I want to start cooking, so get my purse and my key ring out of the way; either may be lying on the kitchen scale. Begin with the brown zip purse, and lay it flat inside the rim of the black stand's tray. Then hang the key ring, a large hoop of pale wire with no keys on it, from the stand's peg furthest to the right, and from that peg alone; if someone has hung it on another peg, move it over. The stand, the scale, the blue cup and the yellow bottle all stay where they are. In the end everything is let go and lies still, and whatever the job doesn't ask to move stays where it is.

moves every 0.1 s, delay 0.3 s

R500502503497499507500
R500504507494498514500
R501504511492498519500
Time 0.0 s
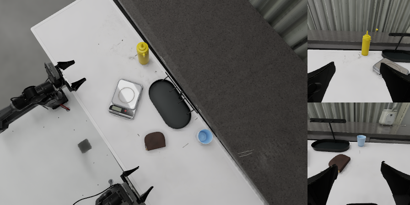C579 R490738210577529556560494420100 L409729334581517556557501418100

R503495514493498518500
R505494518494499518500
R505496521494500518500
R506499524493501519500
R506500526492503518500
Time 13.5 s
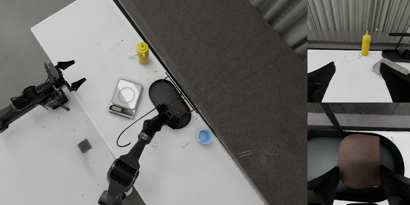C579 R524767287547580537562500422079 L409729334581517556557501418100

hold
hold
hold
hold
R500500500500500500521
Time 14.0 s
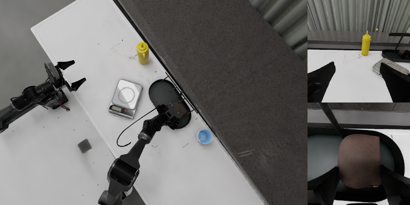C579 R524768286547581535562499421079 L409729334581517556557501418100

R500500500500500500521
R500500500500500500512
hold
hold
hold
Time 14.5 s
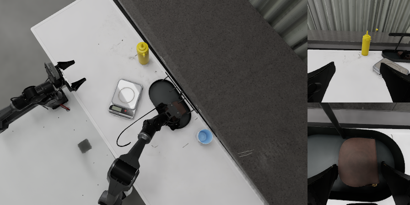C579 R524769286546581535562499422099 L409729334581517556557501418100

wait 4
R495485496
R490470493500500499500
R484455490500501500500
R478448490501501501500
R469460496502504506494
R462475502504506511494
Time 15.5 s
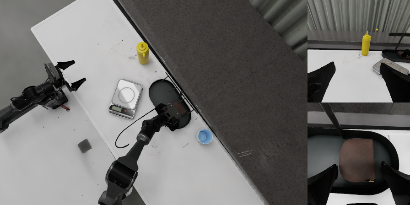C579 R522761285547581535561498421099 L409729334581517556557501418100

R466487505504506511489
R465493510504508513489
R463495514505509514489
R470496513505508512489
R468498514504509513489
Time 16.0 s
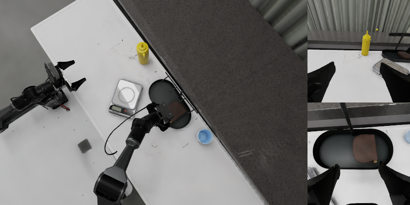C579 R509751284541585534556506417087 L409729334581517556557501418100

R464498515504510515489
R471499512503509512489
R467503513502508514489
R464504514502509515489
R470504512501508513489
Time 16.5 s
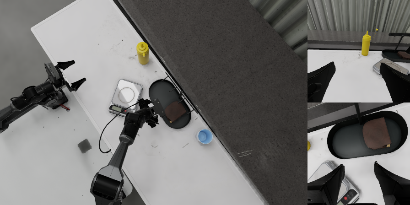C579 R496748289530589534543519412066 L409729334581517556557501418100

R468504512500508514489
R464505514499509516489
R469505511499508514489
R470508509496507512489
R471510508494505511490
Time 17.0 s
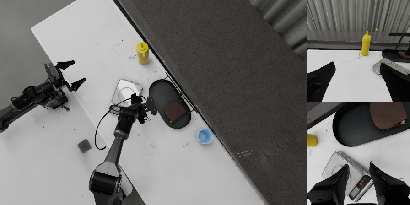C579 R481749294516593532528526408043 L409729334581517556557501418100

R473511508493504510494
R476510506494504509500
R484507503496503506500
R486507502495502505500
R488507501495502504500
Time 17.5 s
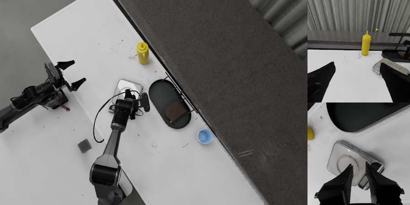C579 R470751298506597524518523404029 L409729334581517556557501418100

R488508501494502503500
R488508500494501503500
R489507500494501503500
R490507499495501503500
R490506499495501503500
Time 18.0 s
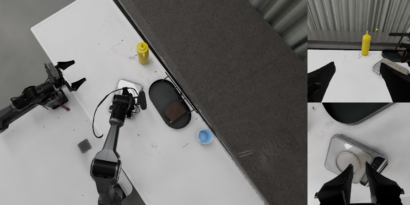C579 R467753299504598519516518403029 L409729334581517556557501418100

R492505498496501503500
R494503498497501502500
R495502497498501502500
R496501497498501502500
R496501497498501502500
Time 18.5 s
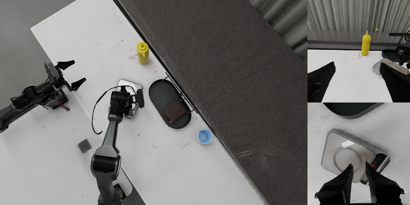C579 R464755300502599514516514402029 L409729334581517556557501418100

R496501497
R497501498
R498501499
hold
hold
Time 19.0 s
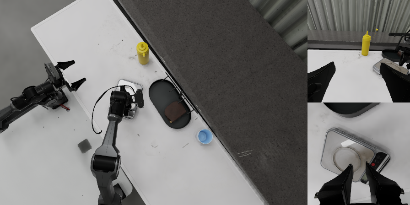C579 R463755300502599514515513402029 L409729334581517556557501418100

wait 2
R499507500498500500500
R499512501497500500500
R498514500496500501500
R499513500496500500500
R499510500
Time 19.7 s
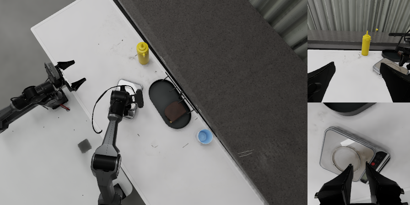C579 R463756300501599512515512402029 L409729334581517556557501418100

R499505500
R500505500
R501506500
R501508500
R501507499
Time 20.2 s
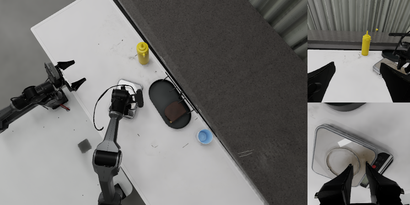C579 R462761300500600508514508401029 L409729334581517556557501418100

R501506499
R501504499
R501503499
R501503499
R501503499
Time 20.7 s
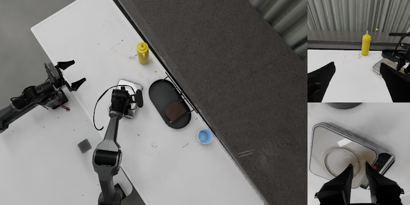C579 R462763300500600508514508401029 L409729334581517556557501418100

R501503499
R501503499
R501503499
R501502499
R501502499
R500502499
R501502499
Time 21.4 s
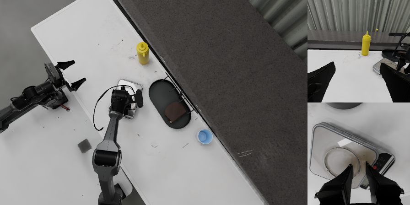C579 R462763300500600508514508401029 L409729334581517556557501418100

R501502499499500500471
R500502499499500501471
R500502500499500501486
hold
hold
hold
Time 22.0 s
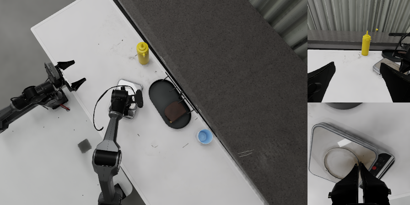C579 R462763299501600508515508401004 L409729334581517556557501418100

R500492500506500500497
R500483500512500499497
R504474500518499498497
R507465500522498497497
R519462500525496494497
R528463498526495491497
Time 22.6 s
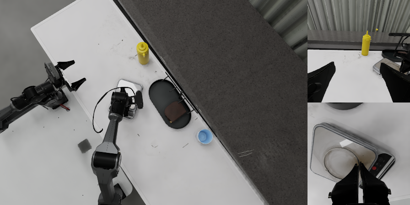C579 R462762298501599515515514402004 L409729334581517556557501418100

R536469495525494488497
R540472494524493486497
R530477500518495489497
R531476500517495487497
R534475499519495485497
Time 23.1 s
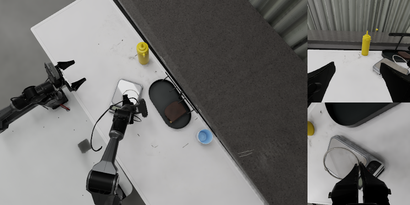C579 R470755293507592538522536409004 L409729334581517556557501418100

R541473496521494481497
R544471496521494479497
R543470497520495477497
R543470497520497476497
R543469497518498475497
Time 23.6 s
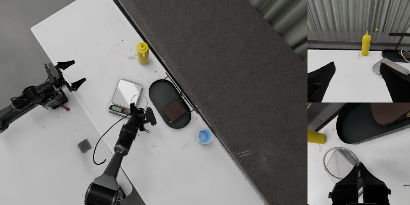C579 R484752287518582554536545419004 L409729334581517556557501418100

R544468497517498474497
R544467497516499473497
R544466496516500472497
R544465496515500471497
R544464496514501471497
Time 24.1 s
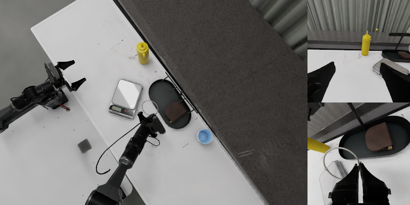C579 R501748281536565567554544428004 L409729334581517556557501418100

R543465496512501470497
R542467495510502470497
R541468494509503470497
R540467493509503470497
R529469497509503477497
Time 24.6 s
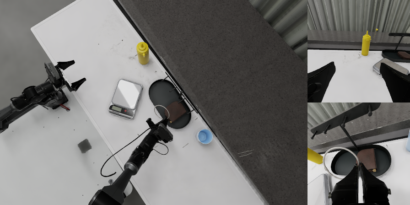C579 R515744276552547571565533431004 L409729334581517556557501418100

R527469498509503479497
R525469498508503479497
R526469497508503479497
R519470499508502482497
R517470500508502484497
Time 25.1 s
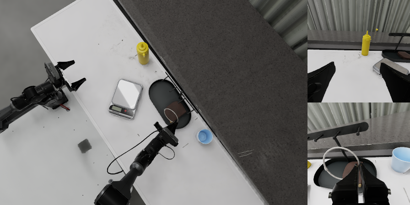C579 R527741272563532570570516430004 L409729334581517556557501418100

R515470501508502484497
R515470501508502484497
R514469501508502485497
R514468501509502485497
R515467500509502485497
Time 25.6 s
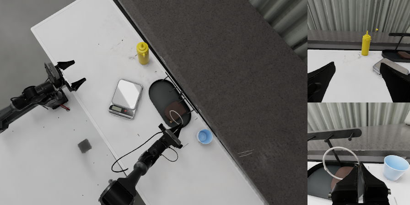C579 R533741270569524569570506428004 L409729334581517556557501418100

R515467500509502485497
R512467502509502487497
R509467504509501488497
R507467505509500489497
R506468505510500490497
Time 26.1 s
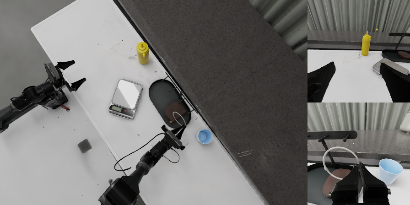C579 R536740268571520567569501427004 L409729334581517556557501418100

R506468505510500490497
R506468505510500490497
R504473504508500492497
R502480503506500494497
R501487502504500496497
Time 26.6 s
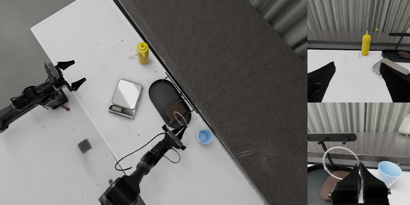C579 R537738268572516567568499427004 L409729334581517556557501418100

R500491501503500498497
R500495500
R499498500
hold
hold
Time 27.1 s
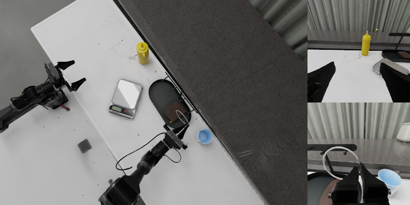C579 R538733269573508568568500427004 L409729334581517556557501418100

R509500506
R517500511
R517503511
R516510509
R514512508497500502497
R514511507497500502497
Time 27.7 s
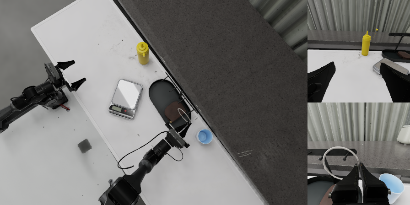C579 R541730272573504568568500427004 L409729334581517556557501418100

R512510506
R509509505
R507510503
R505512501
R504513501
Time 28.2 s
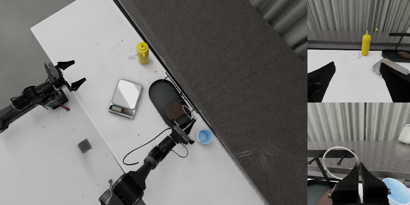C579 R546732275573505568569500427004 L409729334581517556557501418100

R504513500
R503508500
R503504499
R502501499
R502500499
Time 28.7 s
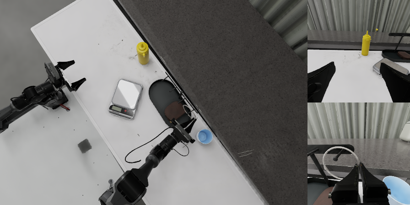C579 R548736276573508568569500427004 L409729334581517556557501418100

hold
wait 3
R500501500500500500525
R500500500500500500525
R500500500500500500517
hold
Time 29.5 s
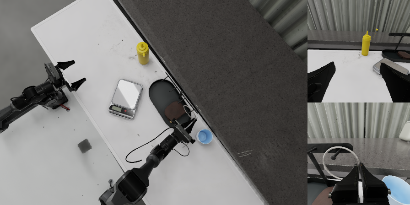C579 R548737276573508568568500427007 L409729334581517556557501418100

hold
hold
hold
R492501493
R485500487
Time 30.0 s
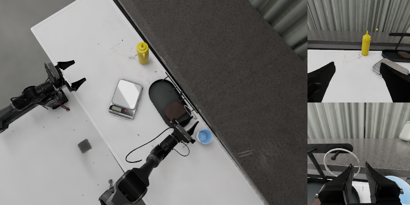C579 R548737276573507568568500427028 L409729334581517556557501418100

R476500480499500502500
R472498479498500503500
R473498482497500503500
R479499487498501503500
R483501490497501503500
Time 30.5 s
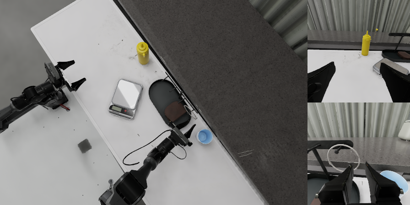C579 R544737272573509568568500427028 L409729334581517556557501418100

R485504490496500503500
R486506491496500503500
R487508492496500503500
R488508493496500503500
R489508493496500503500
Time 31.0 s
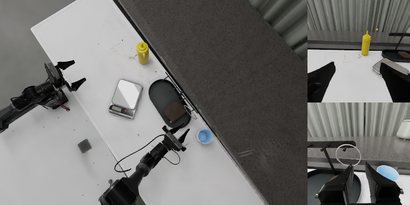C579 R536734266573512568568500427028 L409729334581517556557501418100

R489508493496500503500
R489509493496500503500
R492509495496500503500
R494509497497500503500
R496510498497500502500
